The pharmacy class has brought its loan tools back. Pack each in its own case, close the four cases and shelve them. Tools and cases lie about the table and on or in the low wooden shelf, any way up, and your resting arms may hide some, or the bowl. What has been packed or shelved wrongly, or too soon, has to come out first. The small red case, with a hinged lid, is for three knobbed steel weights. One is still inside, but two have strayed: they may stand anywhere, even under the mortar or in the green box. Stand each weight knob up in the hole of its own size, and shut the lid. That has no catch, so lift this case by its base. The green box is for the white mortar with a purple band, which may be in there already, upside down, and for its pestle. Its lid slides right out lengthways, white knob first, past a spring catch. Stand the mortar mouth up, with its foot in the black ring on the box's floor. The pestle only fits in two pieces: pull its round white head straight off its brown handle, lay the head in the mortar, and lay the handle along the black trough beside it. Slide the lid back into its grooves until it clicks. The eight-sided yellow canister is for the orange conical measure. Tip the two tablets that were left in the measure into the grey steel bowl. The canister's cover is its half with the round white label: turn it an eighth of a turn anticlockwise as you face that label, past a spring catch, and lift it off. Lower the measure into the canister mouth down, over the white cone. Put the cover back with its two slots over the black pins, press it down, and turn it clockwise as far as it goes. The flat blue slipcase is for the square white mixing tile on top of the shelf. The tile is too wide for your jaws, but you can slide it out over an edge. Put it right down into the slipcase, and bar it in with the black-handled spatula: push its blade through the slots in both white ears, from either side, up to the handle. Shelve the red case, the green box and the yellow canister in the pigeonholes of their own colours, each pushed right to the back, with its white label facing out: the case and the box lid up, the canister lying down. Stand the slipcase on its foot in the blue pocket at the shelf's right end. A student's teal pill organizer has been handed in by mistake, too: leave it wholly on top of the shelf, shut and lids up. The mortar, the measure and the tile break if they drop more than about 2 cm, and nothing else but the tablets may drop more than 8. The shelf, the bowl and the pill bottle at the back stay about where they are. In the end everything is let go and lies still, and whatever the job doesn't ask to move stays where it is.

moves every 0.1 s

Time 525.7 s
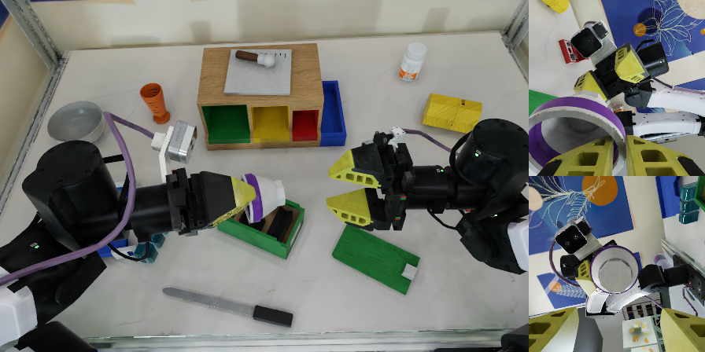C557 R516607315400503504501597474051 L492598308597512523519406471006

R496509496495502494500 L472529510483482520494
R488514499491505490500 L468531511482481521494
R483515503489508486500 L465531510483481522494
R481513507490509483470 L464531509484481523494
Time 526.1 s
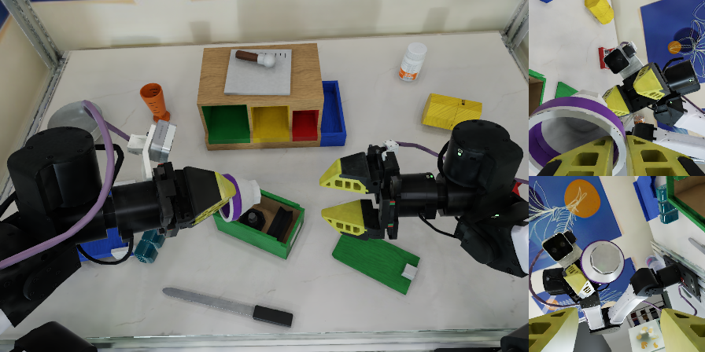C557 R514612314401512506508592463051 L485602311590529534535408485006

R482512510491509481470 L463530507484482523494
R484514510492509478484 L462529506484484524494
R486517508492508477500 L461530505484484524494
R487518507493506475500 L461531504483486525494
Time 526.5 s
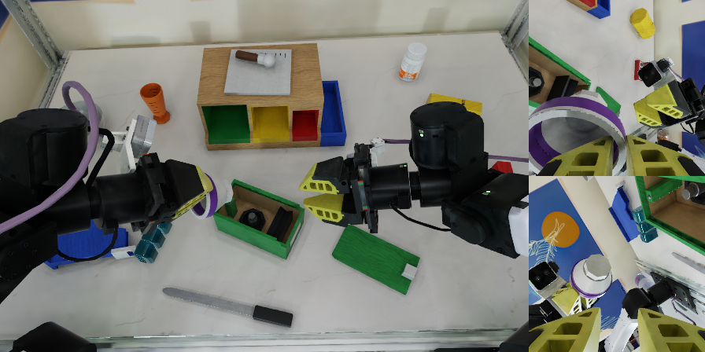C557 R507615318407534512524583450022 L476605315575551542555417502006

R487520506494505474500 L461533502483487525494
R488522505495503472500 L460531502482488525494
R489521504496502472500 L460529500483488525494
R491520504497501472500 L459527499482490526494
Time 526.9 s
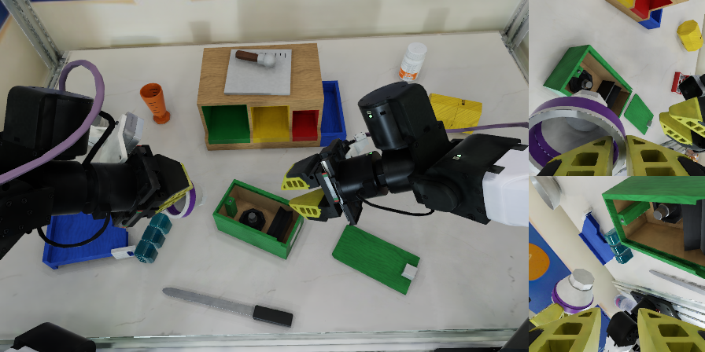C557 R502620320419558512542571443022 L467610318559570541570431518006

R492519503498499471500 L459527497482491526494
R493519502499498471500 L458526496481492526494
R494518501499496471500 L458526494480493526494
R495518500500495471500 L457525493479494526494
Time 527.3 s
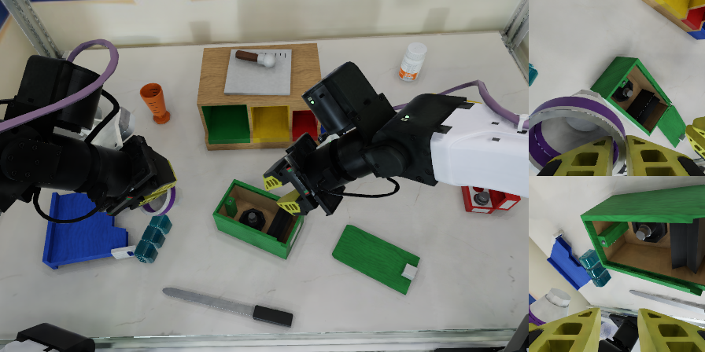C557 R497624323437577510559555442022 L459614322540585533581450531006

R496518500500494471500 L457524492479495526494
R497517499501493471500 L456523490478496526494
R498517498501492471500 L456522488478497525494
R499516498502491471500 L459519487478497523494
